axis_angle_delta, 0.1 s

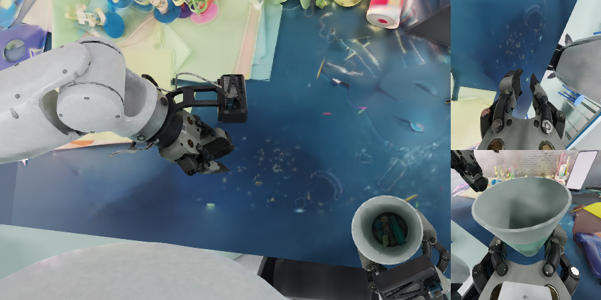R 167 -168 95, 87 46 -17, 46 -89 -9, 80. L 249 75 112, -27 -37 -89, -89 -25 37, 15. Camera 157 -200 861, 14 33 -93, 6 -94 -33

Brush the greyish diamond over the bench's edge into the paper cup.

right position: 0.3 -0.1 -1.7; rotation: -0.78 0.17 -0.60 0.2; gripper: 7.8
left position: -0.1 0.0 0.0; rotation: 0.29 0.92 -0.25 0.1; gripper: 1.5
